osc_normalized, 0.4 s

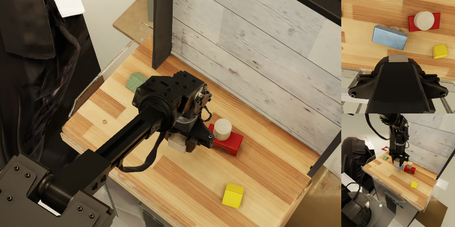R 256 24 94, -4 0 -100, 16 -99 -1, 30. Camera 11 -147 849, 32 25 -91, 62 -79 0

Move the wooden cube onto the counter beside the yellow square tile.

[-0.131, -0.113, -0.156, 0.001, 0.021, 0.319, 1.00]
